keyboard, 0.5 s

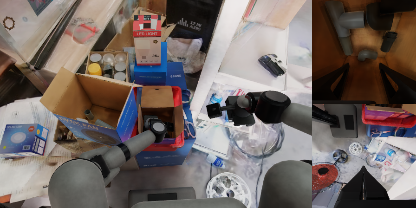R 272 648 290, 0 100 1, -6 -1 100, 0. L -41 942 363, -20 98 9, 0 9 -100, 78. Camera 1023, 0 87 48, 100 0 0

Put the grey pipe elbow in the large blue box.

L> a5 f13 s6 k5 q1 j1
